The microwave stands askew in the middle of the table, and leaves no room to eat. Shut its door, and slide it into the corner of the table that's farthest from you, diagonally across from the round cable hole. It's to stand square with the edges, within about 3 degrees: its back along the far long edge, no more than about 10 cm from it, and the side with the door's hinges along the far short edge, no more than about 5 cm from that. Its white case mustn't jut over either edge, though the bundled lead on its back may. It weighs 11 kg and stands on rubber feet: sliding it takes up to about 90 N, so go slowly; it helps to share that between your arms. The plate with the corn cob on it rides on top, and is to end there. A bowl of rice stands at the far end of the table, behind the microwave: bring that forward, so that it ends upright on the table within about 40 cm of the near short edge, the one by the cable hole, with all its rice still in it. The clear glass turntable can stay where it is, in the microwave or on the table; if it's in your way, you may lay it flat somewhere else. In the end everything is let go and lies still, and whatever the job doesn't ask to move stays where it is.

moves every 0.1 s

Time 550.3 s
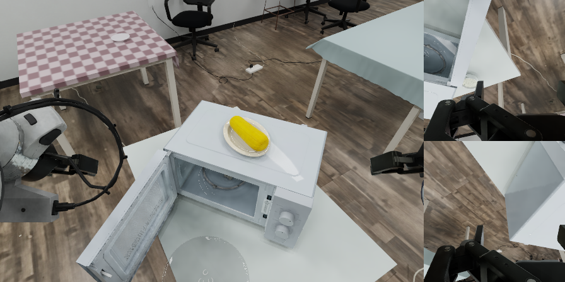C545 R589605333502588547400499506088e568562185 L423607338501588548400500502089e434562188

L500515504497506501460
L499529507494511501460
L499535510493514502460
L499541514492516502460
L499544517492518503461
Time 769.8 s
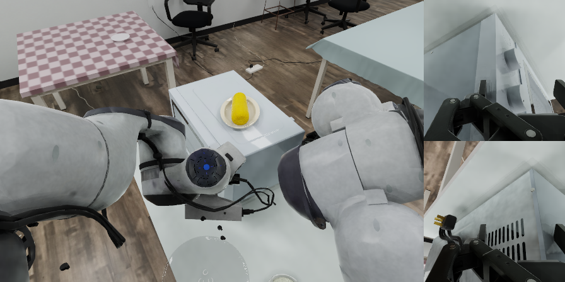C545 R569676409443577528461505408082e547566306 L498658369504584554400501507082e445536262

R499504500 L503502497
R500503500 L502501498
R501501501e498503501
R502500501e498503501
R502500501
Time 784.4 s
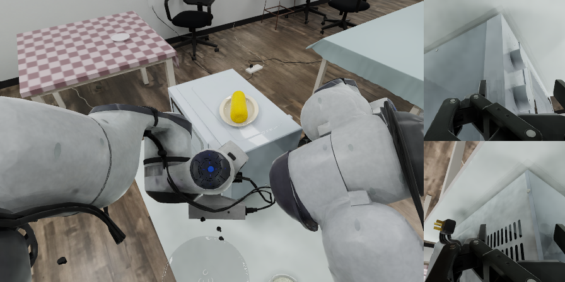C545 R568676412444579527458502409082e545569307 L500657370504583556400501505082e445536263

R501502497 L504508492
R501502497 L504506495
R501502497 L502503498
R500501498 L501502501
L500501502
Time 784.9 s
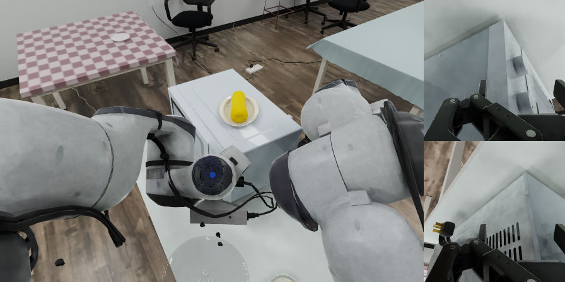C545 R568677411444579527458501409082e545569307 L501659368504583556400501506082e446536263

L500501502
L500501502
L500501502
R500499504500496498500 L496501511498502501500
R500499507498493497500 L492501520495504501500
R499498508498493497500 L491500522495504501500
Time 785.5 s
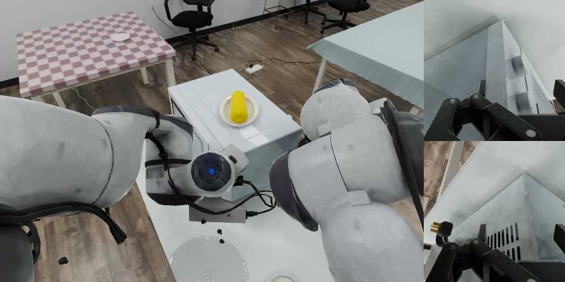C545 R568677411445580525461501408082e545569307 L500659369504584554400500507082e445536264

R500499510499495498500 L492501521496503501500
R499498513500498500500 L493499518499501500500
R498496514500500501500 L493495517500499499500
R497493517501501502500 L491491517501499500500
R495489519502502503500 L488487520502498500500
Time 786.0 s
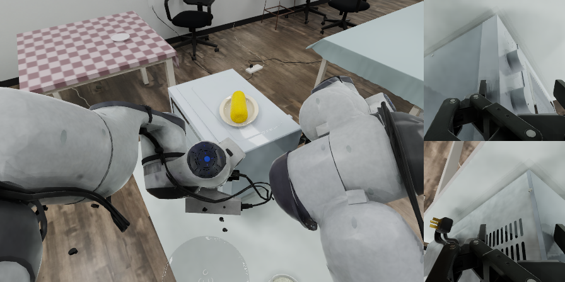C545 R567676412445580523464502407082e545570308 L498660373504585552400500507082e445537267

R489479531504504504500 L478478532504495501500
R484469542506506506500 L468468543506493501500
R467430576513513514500 L432435575513483503500
R449391609520519521500 L395402607520474505500
R450390609520519521500e519490500 L395402607520475505500
R500500500500500500500 L500500500500500500500
R500500500500500500500 L500500500500500500500
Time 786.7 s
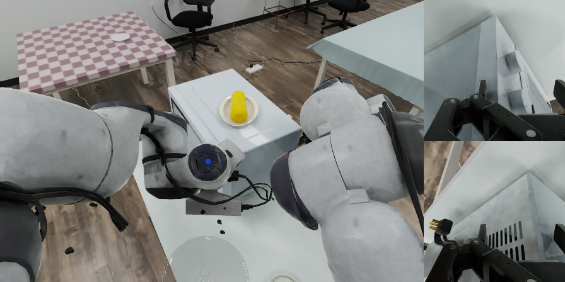C545 R568677412445580523464502407082e545570308 L497660373503585553400500505082e445537267

R499504498 L503501497
R497501501 L502501498
R497501502 L502501498
R498501502
R498500502
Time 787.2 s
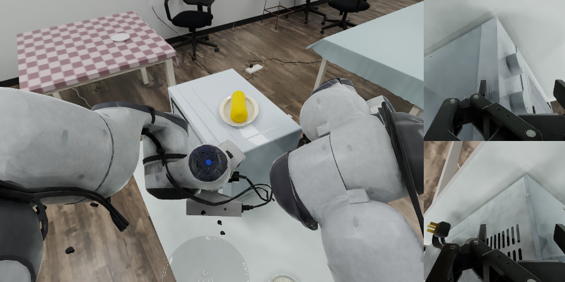C545 R568678411445580523464501407082e545570308 L498661372503585553400500505082e445537267

R499500502
R499500502
R499500502
R499500502
R499500502
R499500502
R498495510 L496493507500501500500
R497490518 L492486515500503500500
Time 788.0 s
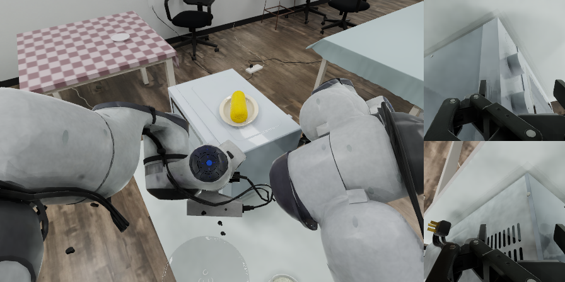C545 R567677412444580523464502407082e545570308 L498661372503585553400500506082e445537267

R496487521501501501500 L490483519501502501500
R496485522501503502500 L488482520502501500500
R490475534503505504500 L479474530504496500500
R485465545506507506500 L469465541506493500500
R468426579513513513500 L433431573513484502500
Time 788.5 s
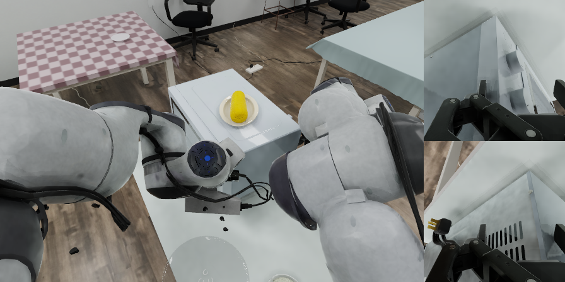C545 R567677412444580523465502407082e545570308 L498660373503585552400499508083e445537267

R451388612520520520500 L398398605520475504500
R451387612520520520500e519489500 L398398605520476504500
R500500500500500500500 L500500500500500500500
R500500500500500500500 L500500500500500500500
R494491514 L505502497
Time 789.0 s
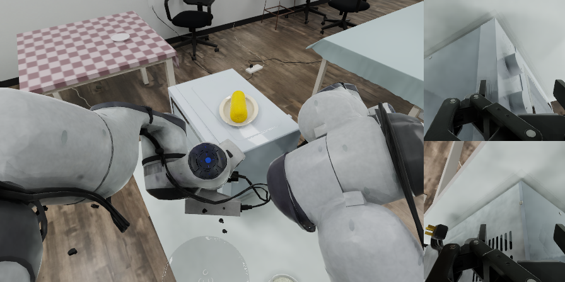C545 R568679409444579526463504407081e544570307 L497661372502585552400499507082e445537267

R496494510 L504501498
R499498505 L502501499
R499499504
R500499504
R500496509496501500500 L500498503499502499500
R500493515493501499500 L500495506499503499500
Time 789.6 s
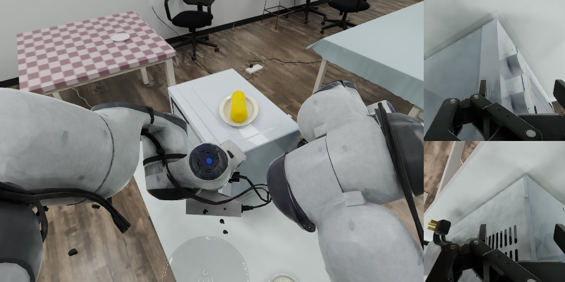C545 R567677411444578526462504407081e544570307 L498661372503585552400499507082e445537267

R499491519494501499500 L497492511
R499491518496501499500 L494489515500501499500
R498489520499502500500 L490487518502499499500
R497485525501503501500 L489486519
R492474536504505502500 L480478529504496500500
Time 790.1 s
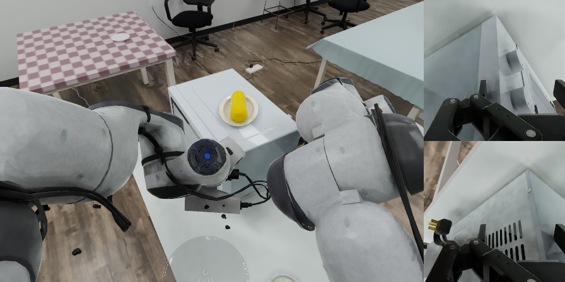C545 R567677412443579523463500407082e544571308 L498660373503586551400499508082e445537267

R486464548506507504500 L471469540506493500500
R470425582513513512500 L436436572513485501500
R453386616520519519500e522489501 L401403605519476503500
R454385616521519519500e522488500 L401403605519476503500
R500500500500500500500 L500500500500500500500
R500500500500500500500 L500500500
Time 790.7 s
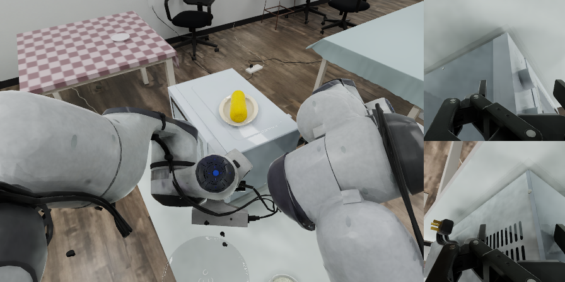C545 R567677413443578525460501408082e544571309 L502664368504586551400500508082e445537268

R498505498 L488491515
R498503498 L490495509
L495497504
R500497499e496501499 L496497503
R500496500e496501499 L496497503
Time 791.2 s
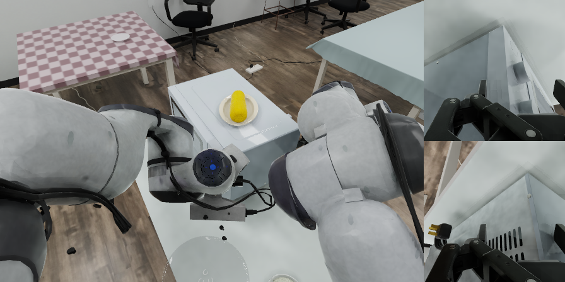C545 R566679413443578525460500408082e545572309 L500663370503585552400500506082e445537268

R500496500 L496497503
R500497499 L497497503
R500497499 L499497501
R500497499 L500498500
hold
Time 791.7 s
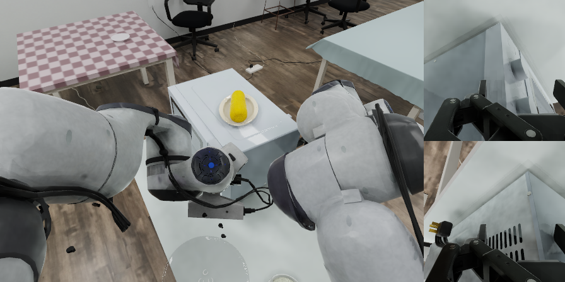C545 R566678413443578525460501408082e544571309 L499662371503585552400499507082e445537268

hold
R500502499
R500503499
R500503499
R500503499
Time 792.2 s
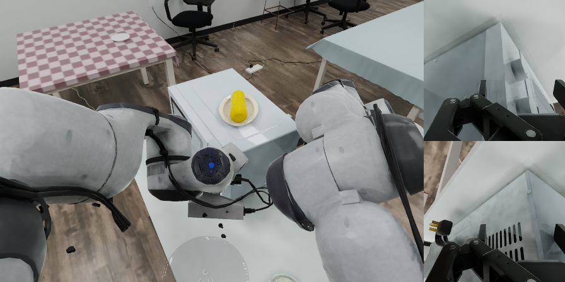C545 R566678413442578525460501408082e544572309 L499662371503585552400499507082e445537268

R500503499
hold
hold
hold
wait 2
R500499501499498498500 L497495505500502500500
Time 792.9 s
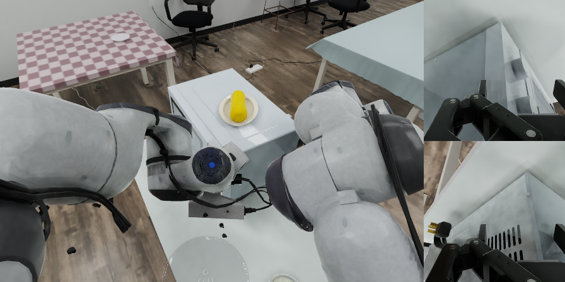C545 R566679412443578525461501408082e544572309 L499662371503585552400499507082e445537268

R499499502498496496500 L494489510499504500500
R498496506498497496500 L491487515500503500500
R497492510499498497500 L488486518502501499500
R496489514500499498500 L489487519503499498500
R494485519501500499500 L491488518503498498500
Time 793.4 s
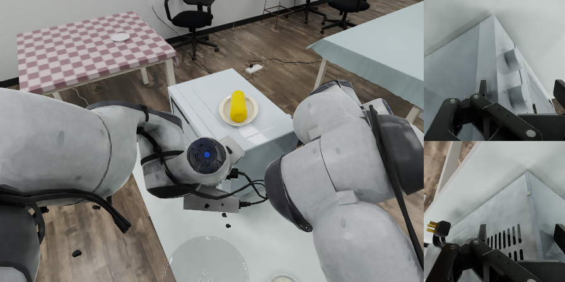C545 R566679412443578525462501408082e543572309 L497659374502586552400498509082e445537266

R490474531503503501500 L483480529505496498500
R486463543506505503500 L473470540507493499500
R473421579514512510500 L438438573513484500500
R461380615522519517500 L403405605520476502500
R461379615522519517500e522485498 L403405605520476502500
R500500500500500500500 L500500500500500500500
R500500500500500500500 L500500500500500500500
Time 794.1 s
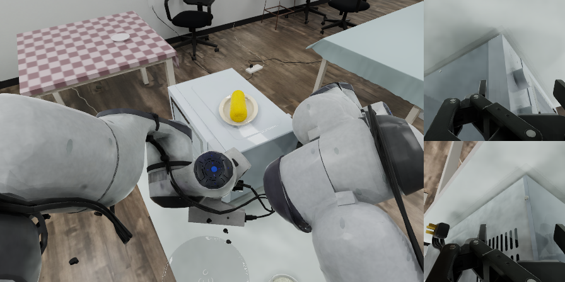C545 R566680411443578526461502408082e543572309 L500663368503586550400498509082e445537266

R497501503 L493492514
R495495509 L496497507
R496496506 L500500503
R498497505 L500500503
R499498505 L500500503
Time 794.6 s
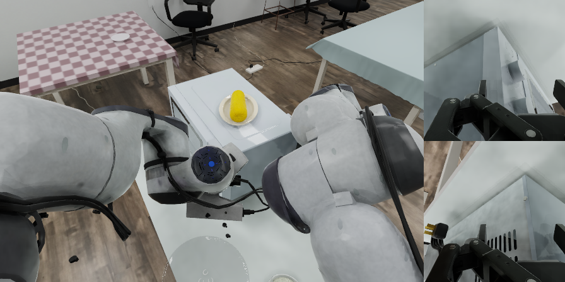C545 R565680412442577527461503408082e542573309 L498661369502586551400498508082e445537266

R500498505 L500500503
R500498504 L500500503
R500498504 L500500503
R500499503 L501500503
L502500502
L503500501
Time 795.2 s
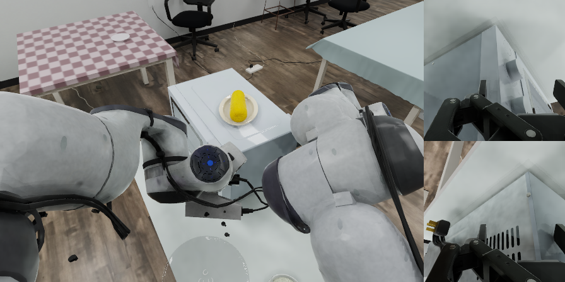C545 R565679413443577527461503408082e542573309 L498661370502586551400497508082e445537266

L504500501
L504501500
L503501500
L502502500
R499501501497498498500 L502498509500501498500
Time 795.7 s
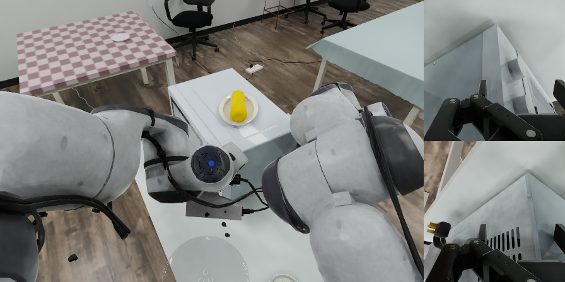C545 R565680413443577527460502408082e542573309 L498660370502586552400497509082e445537266

R499502501495496496500 L502494517500502497500
R497498506496497496500 L498492522
R496493510498499498500 L494493522500500498500
R494489515501501499500 L492495519500498499500
R493484520503502501500 L492495517500497499500
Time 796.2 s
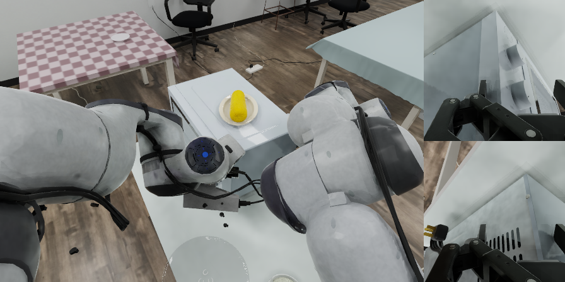C545 R565680413444579523462500407082e541574309 L498658375504585553401498511083e444537267

R489471533505504503500 L482485528502494499500
R485458546508506505500 L473476539504491500500
R475410582517514513500 L437443571511483501500
R464361619525521521500 L402410603517474502500
R465360619525521521500e529475495 L402410603517474502500
R500500500500500500500 L500500500500500500500
R500500500500500500500 L500500500500500500500
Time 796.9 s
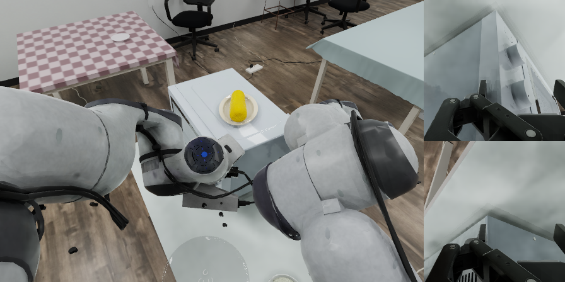C545 R570690396445581521461497408082e538573307 L498657375504584553401498511082e444537267

R491478536504500501500 L504502497
R494480533503500501500 L504502497
R500493514 L502502497
R504502502 L501502498
R505505497 L500502498
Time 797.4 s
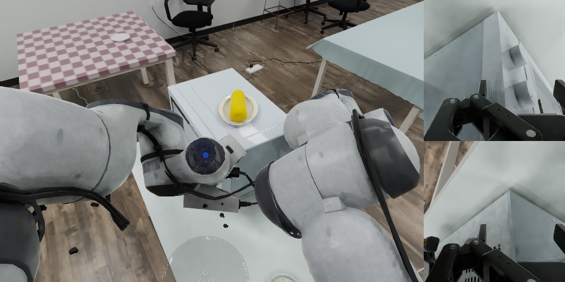C545 R567684405445580524460500408082e539574308 L498657375505584553401498512082e444537267

R503504497 L500502498
R502502498 L500502498
L500502498
L500502498
R499498499 L500501499
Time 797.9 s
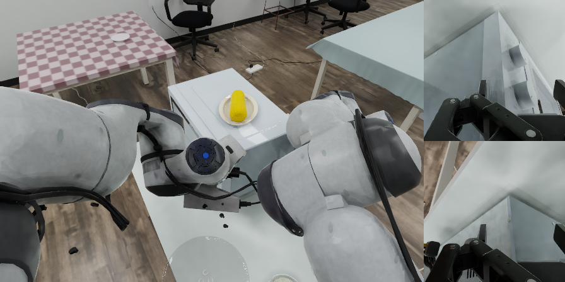C545 R568685405444580523460499409082e540574308 L498658375505584553401499511082e444537267

R499498498
R499498498
R499498498
R499497498
R499497498
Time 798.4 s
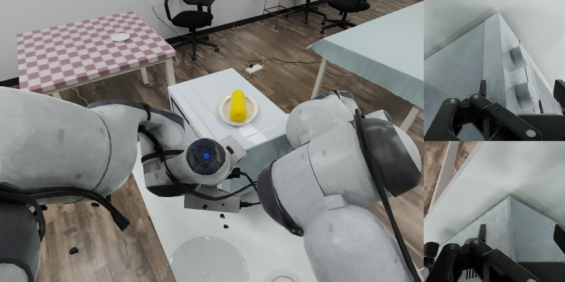C545 R568685405445580523461499408082e540574308 L499658374505585553401498512082e444537267

R499497499
R499480513501498500500 L496503500499499500500
R499463528501496499500 L494506501498499499500
R498465530501497499500 L494505502498499499500
R497474525 L495504503
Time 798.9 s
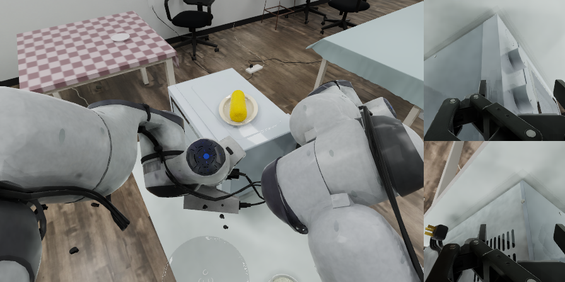C545 R568677412446581523464503407082e542573308 L498659374504585553401498511082e444537267

R494486517499501502500 L493499507499498499500
R493494513498502503500 L491495511
R491495512498503503500 L489491515501498499500
R490493515499504504500e505502504 L488488519502498500500
R485482526502506506500e507500503 L480480529504496500500
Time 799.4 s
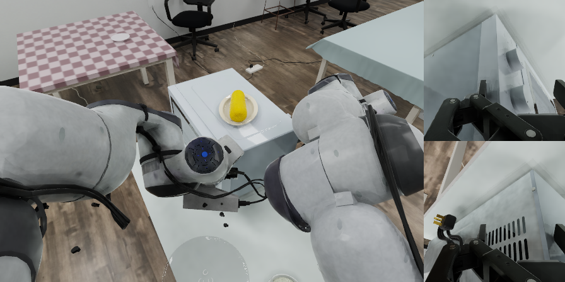C545 R568675414445580524465504407082e543572308 L497659375504585552400499509082e444537268

R480471538504507508500 L471470540506493501500
R464432572512514515500 L436438573513485502500
R448392607519520522500 L402405606519476503500
R449391607519520521500 L403405605519476503500
R500500500500500500500 L500500500500500500500
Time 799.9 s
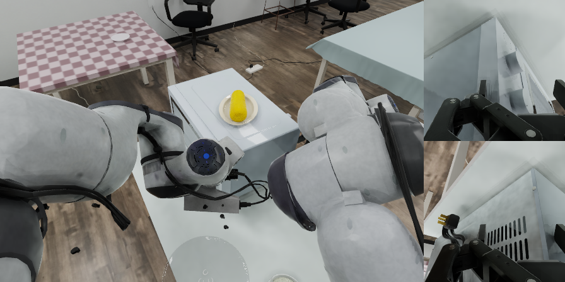C545 R568674415444578529460505409082e544570308 L497660374503586552400499508082e444537268

R500500500500500500500 L500500500500500500500
R499506499 L501499500
R499507499 L499496504
R499507499 L499496504
R496505503497499500500 L496489514502500499500
R494504507494497499500 L493483523503501499500
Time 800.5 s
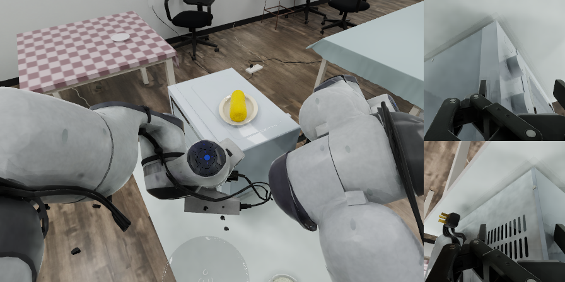C545 R568674415444578528461505408082e545570307 L497660374503586551400499508082e445537268

R492501511495498500500 L490480526503500499500
R491498516496500501500 L488480526503499499500
R487490527500504503500 L480473535505496499500
R482482538502506504500 L471464546507494499500
R466450571509513510500 L437431578514485501500
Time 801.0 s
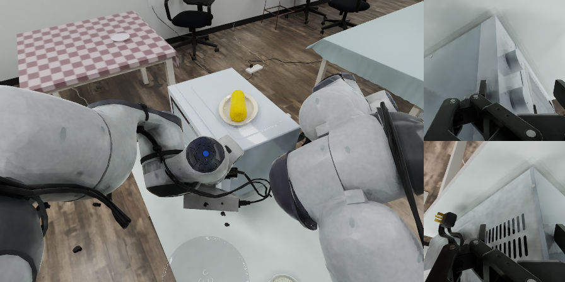C545 R568674415444579525464504407082e545570308 L497659375503586552400499508083e444537268

R450419604516519517500 L403398611520477502500
R451418604516519517500e510502506 L404398611520477502500
R451417603516518516500e511502506 L404399610519479503500
R500500500500500500500 L500500500500500500500
R500500500500500500500 L500500500500500500500
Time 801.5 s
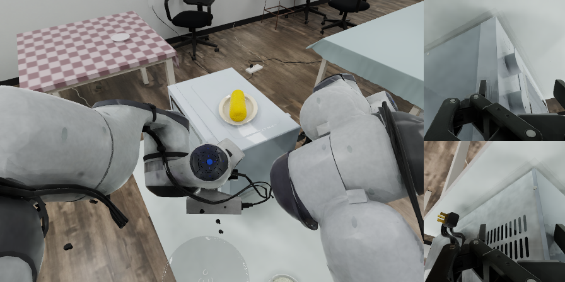C545 R568674415445579527463506407082e545570308 L497660374501584554400499503082e445537268

R504507491 L500499502
R503505493 L497497505
R501503494 L497497505
R499502496 L497497505
R499502496 L497497505
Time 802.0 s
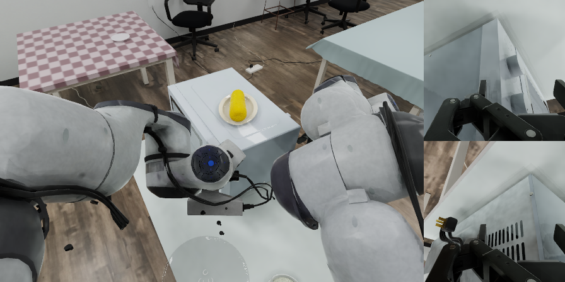C545 R569675414445580526463505407082e545570308 L497661373501584554400499503082e445537268

R499501496 L497497505
R499501497 L497497504
R499500498 L499497504
R498499499 L500498502
R498498500
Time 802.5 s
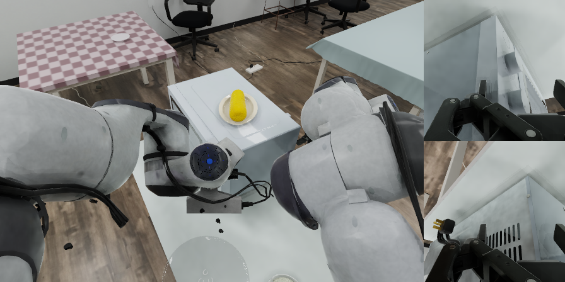C545 R569676413445579525463504407082e545570308 L496660374501584554400499502082e445537268

R499498501
R499498501
R499498501
hold
R496501505498500500500 L500500502499504500500
R493503508496499499500 L500500504497508500500
R491500513497500500500 L497497508498507499500
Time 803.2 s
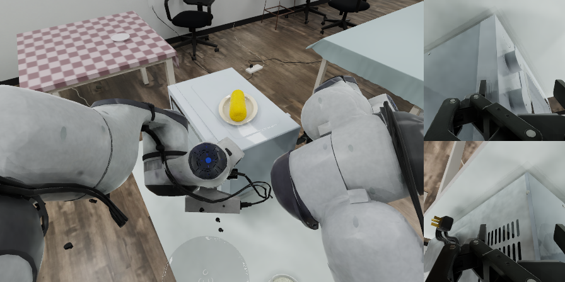C545 R567675413444579525464504407082e546570308 L496659375502584554400498506082e444537268

R492498518 L494494512499503499500
R494496520498503500500 L492493514
R497495521499504500500 L489489517501497499500
R495492525500504501500 L487486521502496499500
R493489528501505501500 L484483524503495499500
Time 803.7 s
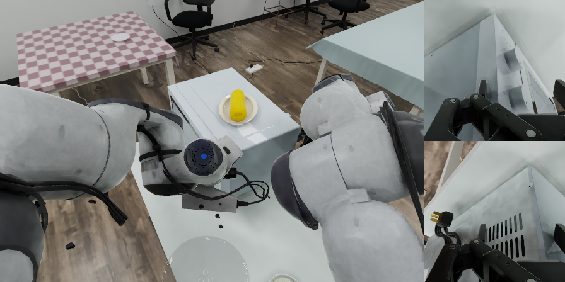C545 R566674415443578525464503407082e546570308 L496659375503585553400498510083e444537268

R472436575511514511500 L444437568512484500500
R451384622521523521500 L403391611522474500500
R451382623521523521500e518495504 L399387615523473501500
R500500500500500500500 L500500500500500500500
R500500500500500500500 L500500500
R502509494 L506505493
